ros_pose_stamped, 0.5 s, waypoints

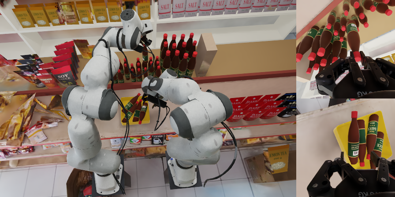R 376 -50 120, -12 41 -90, 36 86 35, 68. L 690 -56 381, 34 -23 -91, 57 82 0, 19. Camera -161 -16 1234, 47 -3 -88, -8 -100 -1
right_pose: {position: {x: 0.3756, y: -0.0497, z: 0.1202}, orientation: {x: -0.169, y: -0.961, z: -0.198, w: 0.097}}
right_gripper: {position: 0.0685}
left_pose: {position: {x: 0.6901, y: -0.0561, z: 0.3811}, orientation: {x: 0.290, y: 0.933, z: -0.063, w: 0.201}}
left_gripper: {position: 0.0194}

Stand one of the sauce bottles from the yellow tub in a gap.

right_pose: {position: {x: 0.3439, y: -0.0259, z: 0.0937}, orientation: {x: -0.167, y: -0.961, z: -0.196, w: 0.096}}
right_gripper: {position: 0.0503}
left_pose: {position: {x: 0.6933, y: -0.0529, z: 0.3275}, orientation: {x: 0.291, y: 0.932, z: -0.058, w: 0.209}}
left_gripper: {position: 0.0000}
